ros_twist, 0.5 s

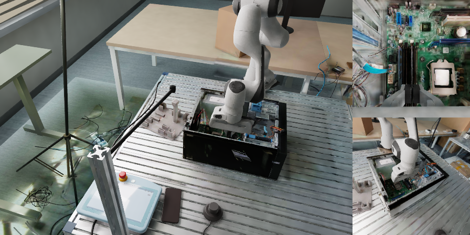R 485 264 56, 0 1 -100, 61 -79 -1, 3. Camera 1258 901 988, -44 -62 -65, -82 58 0

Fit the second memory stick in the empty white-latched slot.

twist: {linear: {x: 0.001, y: 0.001, z: 0.000}, angular: {x: 0.00, y: 0.00, z: 0.00}}
gripper: {position: 0.000}
